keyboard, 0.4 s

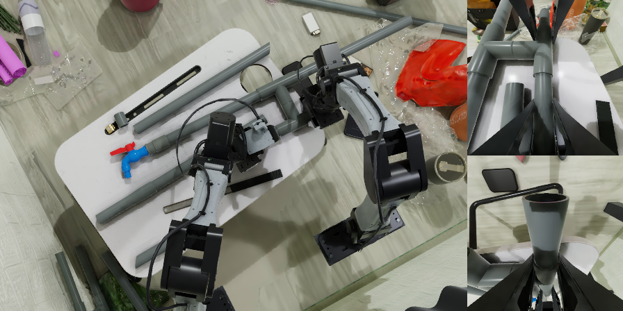R 193 1267 274, -23 97 -12, 44 -1 -90, 33. L 73 1266 213, 62 70 35, 47 2 -88, 25. Camera 1285, 0 99 14, 100 0 0

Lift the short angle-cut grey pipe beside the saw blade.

R> d6 f1 w4 e1 l1 x33 L> a5 f3 w1 q1 j2 x5
